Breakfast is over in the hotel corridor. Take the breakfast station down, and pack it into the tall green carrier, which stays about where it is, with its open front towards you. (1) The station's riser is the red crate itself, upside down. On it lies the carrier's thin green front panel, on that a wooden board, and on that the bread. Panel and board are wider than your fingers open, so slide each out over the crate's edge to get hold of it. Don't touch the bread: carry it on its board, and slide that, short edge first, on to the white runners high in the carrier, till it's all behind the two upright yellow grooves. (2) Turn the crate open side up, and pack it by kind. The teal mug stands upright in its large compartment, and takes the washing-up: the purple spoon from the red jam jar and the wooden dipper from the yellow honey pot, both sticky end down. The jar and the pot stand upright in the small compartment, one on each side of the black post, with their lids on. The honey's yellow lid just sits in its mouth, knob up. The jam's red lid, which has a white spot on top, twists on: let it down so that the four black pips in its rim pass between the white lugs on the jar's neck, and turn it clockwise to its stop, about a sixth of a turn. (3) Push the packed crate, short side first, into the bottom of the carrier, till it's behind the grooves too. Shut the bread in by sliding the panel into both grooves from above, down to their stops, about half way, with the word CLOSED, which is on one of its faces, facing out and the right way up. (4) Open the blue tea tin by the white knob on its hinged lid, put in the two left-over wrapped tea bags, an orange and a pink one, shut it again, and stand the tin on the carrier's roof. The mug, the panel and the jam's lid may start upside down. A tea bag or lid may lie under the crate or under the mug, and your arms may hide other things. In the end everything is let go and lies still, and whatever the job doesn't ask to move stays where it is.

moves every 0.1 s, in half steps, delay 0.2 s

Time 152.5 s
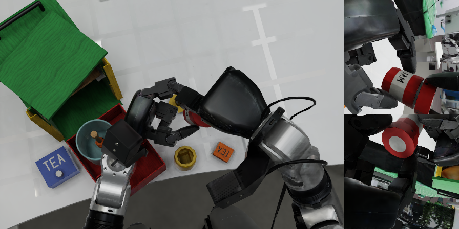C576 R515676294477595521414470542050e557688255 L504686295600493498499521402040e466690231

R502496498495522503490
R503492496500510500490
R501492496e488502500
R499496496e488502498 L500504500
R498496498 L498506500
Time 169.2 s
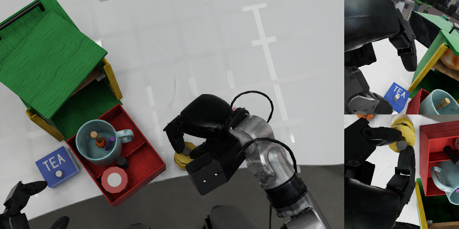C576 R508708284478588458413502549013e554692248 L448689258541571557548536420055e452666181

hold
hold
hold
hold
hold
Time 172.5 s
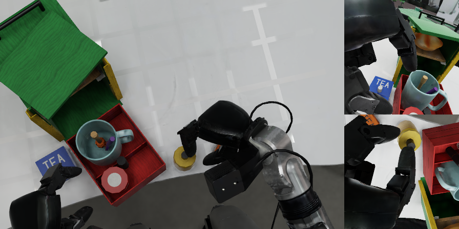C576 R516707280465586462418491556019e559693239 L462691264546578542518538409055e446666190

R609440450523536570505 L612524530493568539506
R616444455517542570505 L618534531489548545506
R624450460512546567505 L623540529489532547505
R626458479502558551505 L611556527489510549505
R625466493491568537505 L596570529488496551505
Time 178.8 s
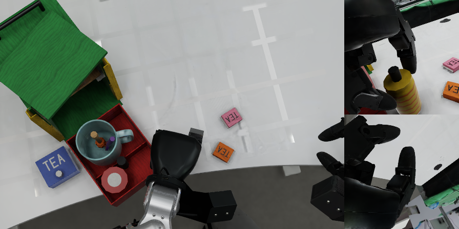C576 R564692280443574536513465593019e569687208 L505717280509599512453515413043e460686233

R500500500500500500505 L516382513504506499490
R500500500500500500505 L517364516503508496490
R500500500500500500505 L512364512499508496490
R500500500500500500505 L488366510499508494490
R500500500500500500505 L466370508501510494490
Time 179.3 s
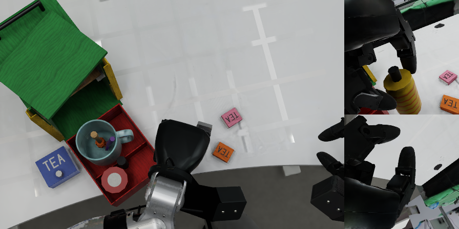C576 R564692280443574536513465593019e569687208 L507700280508600505448509415043e457681240

R500500500500500500505 L429410497505512495490
R500500500500500500505 L408442491509516496490
R500500500500500500505 L404496490513516496490
R500500500500500500505 L422524495517518495490
R500500500500500500505 L455540502516514493490
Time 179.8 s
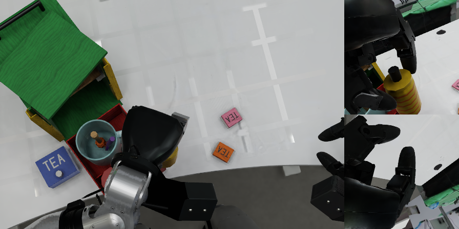C576 R564692280443574536513465593019e569687208 L493684279509600501443506418043e447671239

R500500500500500500505 L474538509515508495490
R500500500500500500505 L493516513513504496490
R500500500500500500505 L493500513510500500490
R500500500500500500505 L496490511508500501490
R500500500500500500505 L494488511508500501490
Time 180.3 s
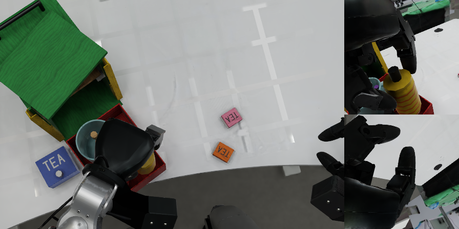C576 R564692280443574536513465593019e569687208 L485694277513599505438511423043e440671225

R500500500500500500505 L496486511508500501490
R500500500500500500505 L496486511508498501490
R500500500500500500505 L496488509506498501490
R500500500500500500505 L497492507
R500500500500500500505 L499494504
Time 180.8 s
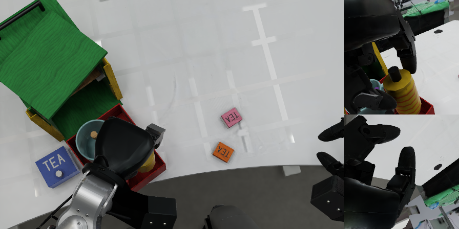C576 R564692279443574536513465593019e569687208 L485694278512599506437512423043e440671225

R500500500500500500505
R500500500500500500505
R500500500500500500505
R500500500500500500505 L498518500502500500490
R500500500500500500505 L498536498
R500500500500500500505 L496552497
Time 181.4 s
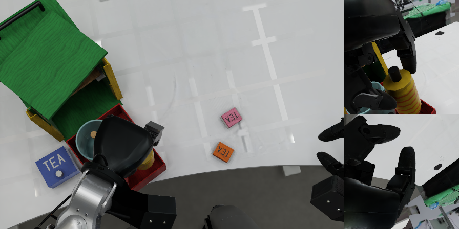C576 R564692279443574536513465593019e569687208 L485693279512599508437514423043e440671225

R500500500500500500505 L501554496
R500500500500500500505 L500546498
R500500500500500500505 L500540498
R500500500500500500505 L501534496
R500500500500500500505 L501530494
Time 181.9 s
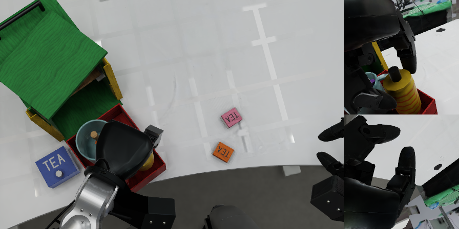C576 R564692279443574536513465593019e569687208 L484701279512599510438515423043e441673223

R500500500500500500505 L503526494
R500500500500500500505 L503520496
R500500500500500500505 L503520496
R500500500500500500505 L501522494
R500500500500500500505 L503524494
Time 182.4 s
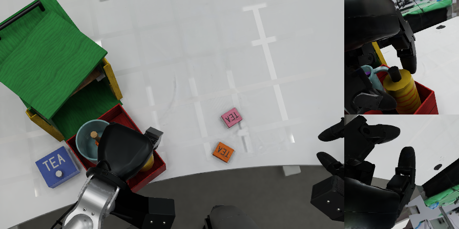C576 R564692279443574536513465593019e569687208 L484706279511599510438515423043e442675223

R500500500500500500505 L503518494498500498514
R500500500500500500505 L503510494498500498514
R500500500500500500505 L503506494498500500512
R500500500500500500505 L503506494498502500508
R500500500500500500505 L503506494498502500506
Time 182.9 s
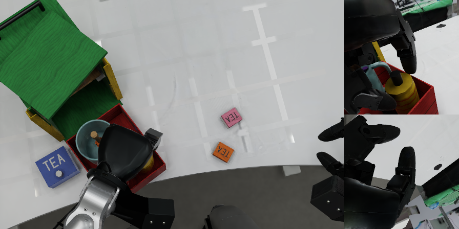C576 R564692279443574536513465593019e569687208 L484708279512599510438515423044e443676222

R500500500500500500505 L503506494496502499506
R500500500500500500505 L501506494496500499505
R500500500500500500505 L501504496496500499505
R500500500500500500505 L501502496498500500505
R500500500500500500505 L500502498500500500505
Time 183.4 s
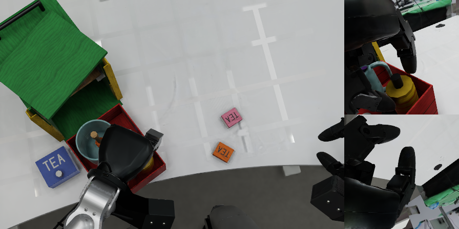C576 R564692279443574536513465593019e568687208 L484709279512599510438515423046e443676222

R500500500500500500505 L500500500500500500505
R500500500500500500505 L502500500500500500505
R500500500500500500505 L502500500500500500505
R500500500500500500505 L500498500500500500505
R500500500500500500505 L500498500
R500500500500500500505
R475506503500494498505 L498476500
R448514506501486496505 L497452495
R414518524506464491507 L484430489505482487500
R395518539509444485507 L473422481509464473500
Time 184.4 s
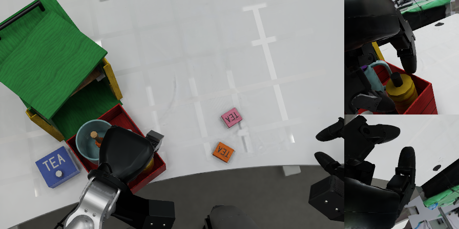C576 R561693280442574534511465593019e569688209 L484707278511599509437514423047e442675221

R393520547511428484513 L454434473511446461500
R400524542511424484512 L444444473516440458500
R410524534512422488517 L432460471516438458500
R414522526514422492515 L428466472518438459500
R419520519517424495520 L422470469518438459500
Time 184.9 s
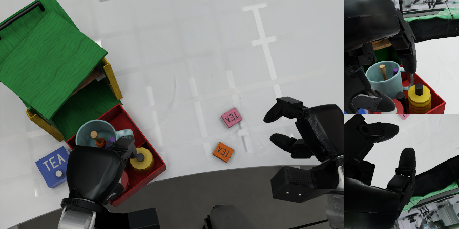C576 R542695290440578516467457584025e572690224 L476696271528594519469527409047e441671208

R422520516519424497517 L419472468518438459500
R425520508522424500521 L415472465518438461500
R428522503526424501517 L409474462518440461500
R432526491530428502521 L415476464512450470500
R436530484535430500517 L427478466509462475500
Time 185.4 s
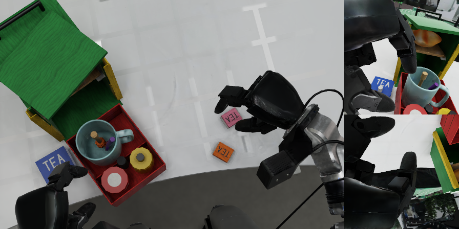C576 R525699297441580494426449544042e571687246 L459692263541580544525537410047e448669188

R435532469539432499520 L457484480507480487500
R436534461543434498517 L480494488501492494500
R439538448548440495518 L495502495
R440542440554444494514 L499506494
R437540425561452491512 L499506494
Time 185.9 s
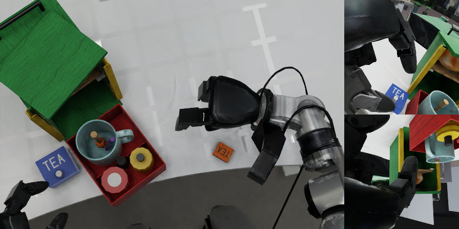C576 R510704295445583490418444486059e561681262 L448688258540571558548538420047e454668181

R433538416567460490509 L499506494
R436534410560476493507 L499504496
R441530415554490494506
R447524435539504497506e505528452
R450520452531510500506e502518466
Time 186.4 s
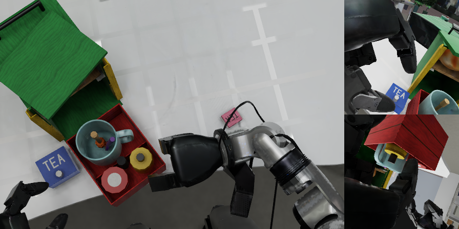C576 R497714276453588508425466443067e558687256 L448689258540572557548537420047e454668180

R466510473516508503506
R480500486506504503505
R492494499502500502505
R494494501500500502505
R494494501500500502505
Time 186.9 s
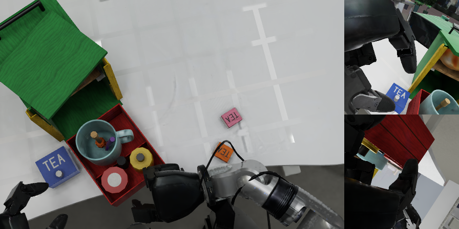C576 R491718268456586525422477441067e559691249 L448689258540572557548536420047e454668180

R494494501500500502505
R494494501500500502505
R496494499499500504505
R498496500500500502505
R498498500500500502505
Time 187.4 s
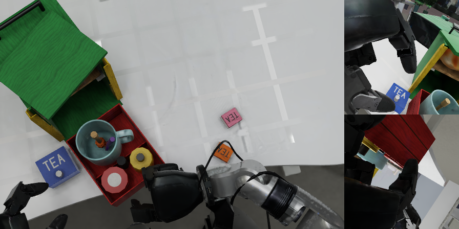C576 R490718268456586525422477441067e558691249 L448689258540572557548536420047e454668180

R500500498500500500505
R500500500500500500505
R492502509500498500505
R487506516500498502505
R489508514498500500505
R491510513498504498505e496490520
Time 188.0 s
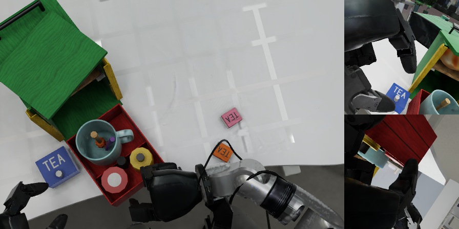C576 R489717269454585525423476441067e558690250 L448689258540572557548536420047e454668180

R490506512500506498505e498488520
R486504512500508500505
R488504510500508500505
R491504515500506498505
R492502521502504498505
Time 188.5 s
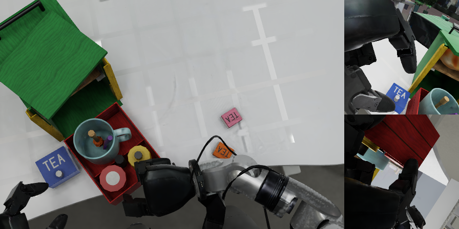C576 R486718271454585524422475442068e556689254 L448689258540572557548536420047e454668180

R494502521502502498505e494486523
R497502516502502498505e498488520
R498502510500502500505
R500502508500504500505
R502502509500502498505
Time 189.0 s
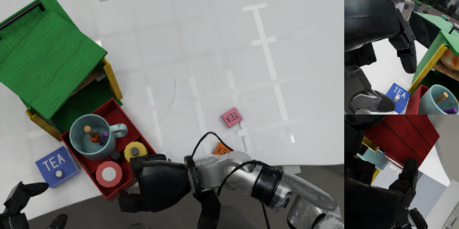C576 R485718272454585525422475442068e555687256 L448689258540572557548536420047e454668180

R502500509502502498505
R502500509502502498505
R502500509502502498505
R502500509502502498505
R503500507502502500505
R501500504500502500505
R501500504500502500505
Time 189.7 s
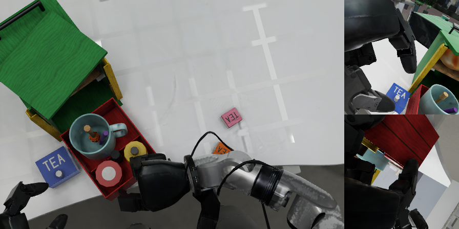C576 R485718273455586525422475443068e554687256 L448689258540572557548536420047e454668180

R501500504500502500505
R501500504500502500505
R500500502500502500505
R500500502500502500505
R502500502500502500505
R495500503500506500500
R487500504500510500500
R483500503502514500500
R487500504502510500500
R493498503502506500500
R495500493
R496500491
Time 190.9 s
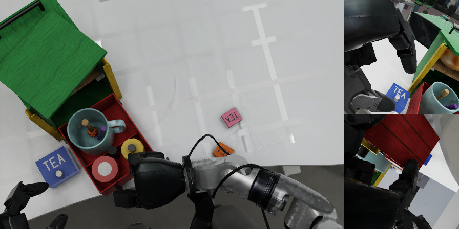C576 R483719274457586529417476449068e553688255 L448689258540572557548536420047e454668180

R496500491
R496500491
R498500491
R498500491
R498500491
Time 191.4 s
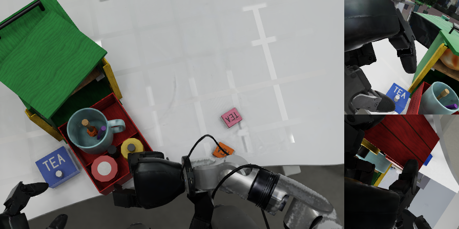C576 R483719274457586529417476450068e553688255 L448689258540572557548536420047e454668180

R497498493
R497500493
R499500494
R499500496
hold
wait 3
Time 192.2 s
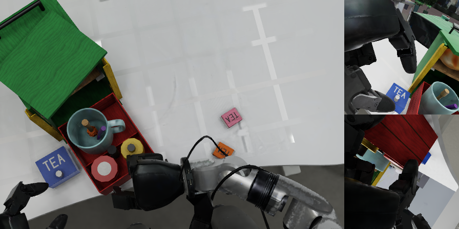C576 R483718273457586529418476449068e553688255 L448689258540572557548536420047e454668180

R501500506500496500500
R503502515500492500500
R499502518500492500500
R496504520
R489502526
R485500528
R484500530
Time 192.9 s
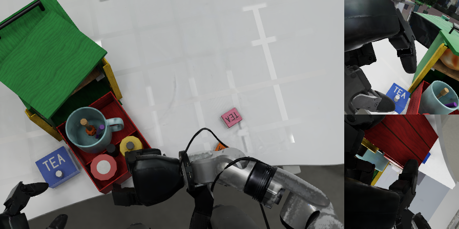C576 R482719276455585526421475444069e551687258 L448689258540572557548536420047e454668180

R492500523
R494500521
R494500521e491484517
R491498525e488482520
R491500525
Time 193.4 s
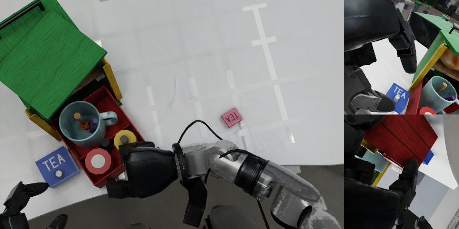C576 R479719279455585525421475444069e547685260 L448689258540572557548536420047e454668180

R491500525
R494498521
R499498516
R502498513
R502496513
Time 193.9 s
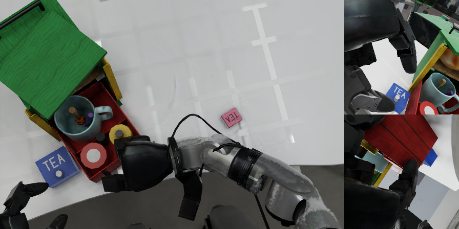C576 R477719281455586525421475444069e544682263 L448689258540572557548536420047e454668180

R502496513
R502496513
R502498513
R500498510
R500498508
R501498504
hold
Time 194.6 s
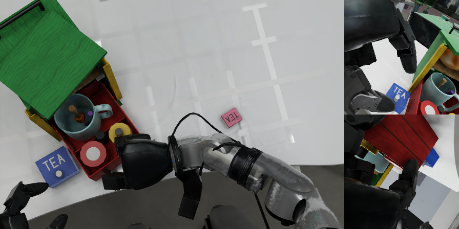C576 R477719282455586526420475445069e544682263 L448689258540572557548536420047e454668180

hold
hold
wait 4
R506496489 L520512514495508507507
R514492478 L539524530489516514507
R531488465498498500500 L547528531483532533513
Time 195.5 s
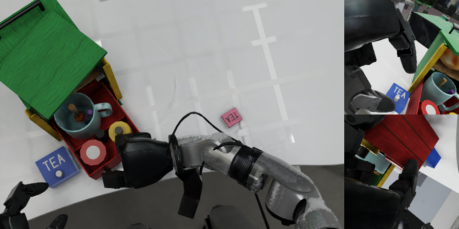C576 R478719283456585527420476445069e546682263 L448689258541572556547536420047e453667181

R543486455496496499500 L543528522480542549512
R573486467486498499500 L534528513484548560514
R599490482475500501500 L532526512488548563512
R611488497462518507500 L530530512490548563513
R606486500453534513500 L528532512492548566511
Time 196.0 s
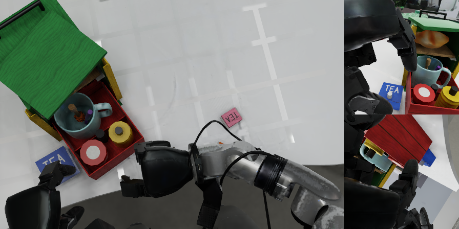C576 R489717279457587525418475448069e557684259 L457694264529588538512536407056e444665191

R593480503452548517500 L531538510494548566511
R586476508454554518500 L531542508493548568509
R577474511458560518500 L533546508495548568509
R575472512460562519500 L533550508495548570508
R569470511464564520500 L537556511497548571507
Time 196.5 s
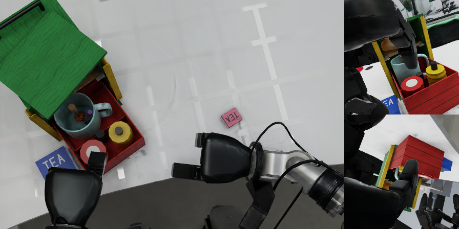C576 R513716279456589510411457487069e576682249 L465700267497596529462525411065e439665202

R569470513466566518500 L538558513496548573506
R567470513470566519500 L539562518498546575505
R567468511470566517500 L539566520498544575505
R570466509472568519500 L528562526498538565500
R570464509474568519500 L515556527498532555500
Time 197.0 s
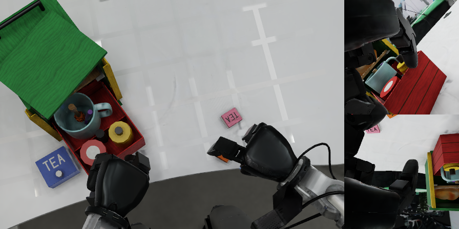C576 R529711279449586510425450543069e585679233 L473712271461585535428495431068e441674212

R570462507476568520500 L504536519500518533500
R568462507477568522500 L502516509501510516500
R573458504477566524500 L502502502501504504500e495492517
R577456502479566525500 L506496503e494490519
R589450501479562523500 L504498503
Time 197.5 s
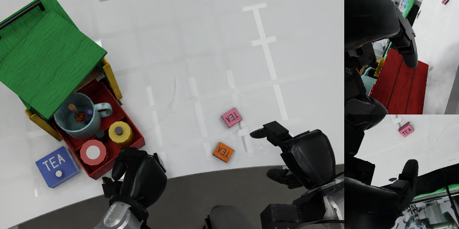C576 R543704280444580522466454582069e587675218 L475721274444572542422473443068e446679220

R598448500481560523500 L506500501
R587456500487540516500 L501498504
R573468500492522509500 L502498502
R545484498496508501500
R525496497 Le496492511
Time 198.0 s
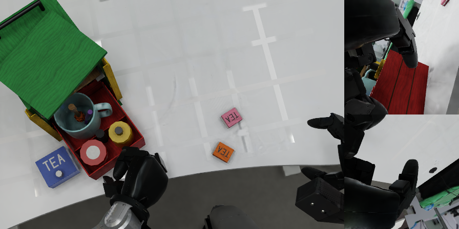C576 R560693280442574535510464593069e585673208 L476721275444571543422473444068e445678221

R509504496 Le496492511
R505508495
R505508493
R505510493
R503506494
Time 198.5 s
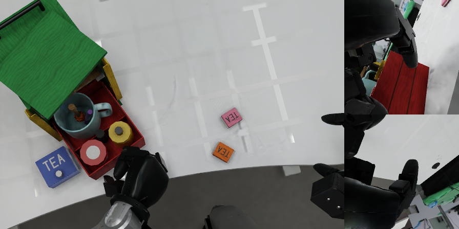C576 R563691281442573536513464592069e585672208 L476721275445571543422473444068e444677223

R502502498
hold
hold
hold
hold
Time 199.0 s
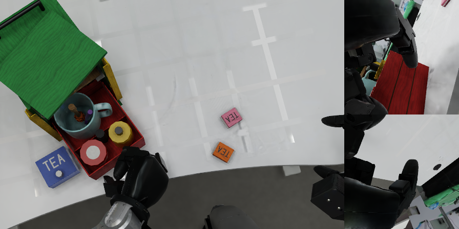C576 R563692280442573535513465593069e585672207 L476721275445571543422473444068e444677223

L492504511
L484510519
L477510524500504500500
L475508524500506500500
L471502533
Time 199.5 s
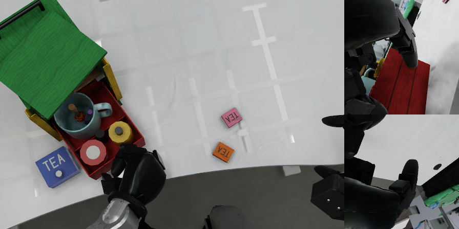C576 R563692280443574536513465593069e585672207 L474721277445571543422473444068e444677224

L465500544500498500500
L462498552
L461496554502494500500
L461496556
L459496555
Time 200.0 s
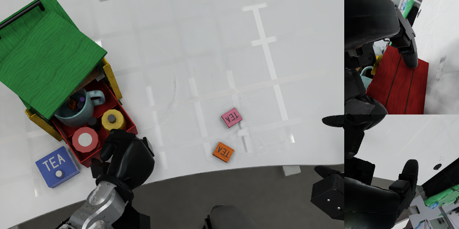C576 R563692280443574536513465593069e585672207 L469722284446572544420473446069e444675228

L457498553500494500500
L456498551500494500500
L467498534
L468496530
L471494533
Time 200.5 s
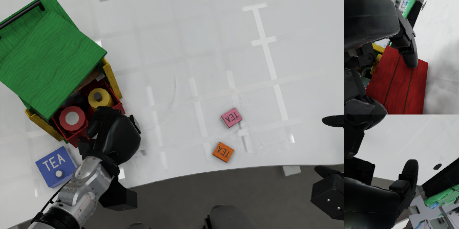C576 R563692280443574536513465593069e585672207 L462723295446571544421473445069e446674234

L469492535
L477494524
L478494520
L482494521
L479492523
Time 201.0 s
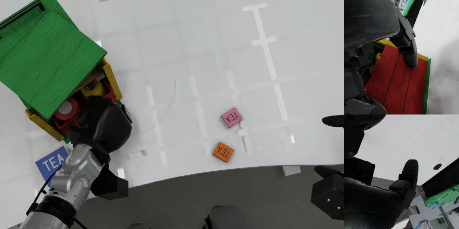C576 R563692280443574536513465593069e585672207 L458723300445572544421473445069e447673237

L482492519
L482492519
L482492519
L482492519
L485492515
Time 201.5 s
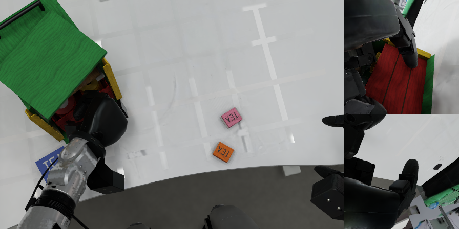C576 R563692280443574536513465593069e585672207 L456723302445572543421473445069e448673239

L488492510
L490490508
L493490507
L493490507
L492490509
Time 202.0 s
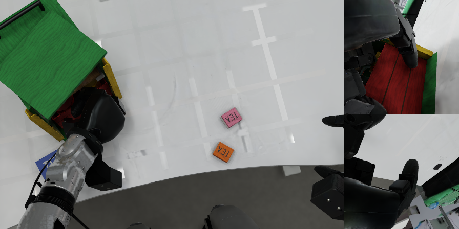C576 R563692280443574536513465593069e585672207 L455723304445572543421473445069e449673241

L493492507
L493492507
L497494504
L497496504
hold
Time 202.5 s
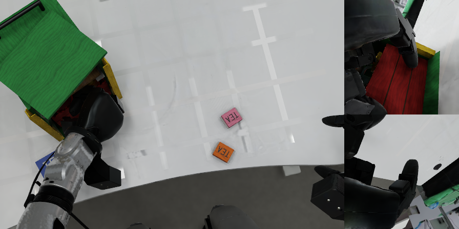C576 R563692280443574536513465593069e585672207 L455722304445572543421473444069e449673241

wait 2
L508494491
L516492481
L529486463503498494500
L544490449505500487500
L555482437515496464496
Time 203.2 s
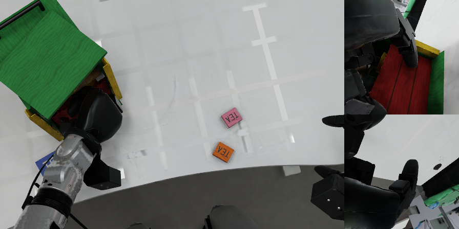C576 R563692280443574536513465593069e585672207 L454720303443570543423473442069e447672238

L559470434525490444500
L546454440532484431487
L536442450534482427488
L516434458540480430479
L506432460544478431484
